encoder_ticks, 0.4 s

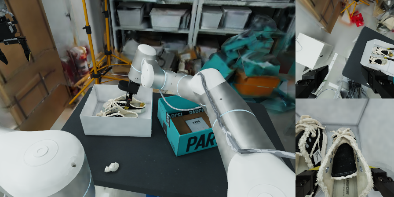R joints -125 -8 2 33 -44 29 18, 932 302 64, -6 33 -94, 98 18 0, 84. L joints 91 85 -39 61 108 -35 -89, 714 721 425, 1 -3 -100, 46 -89 3, 84. Camera 64 5 830, 77 15 -63, 19 -98 0
621,1957,2067,2421,1553,2382,2257,84,3079,3010,1604,2747,3275,1654,1037,84

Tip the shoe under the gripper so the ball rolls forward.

608,1972,2062,2443,1574,2398,2251,84,3079,3010,1604,2747,3275,1654,1037,84
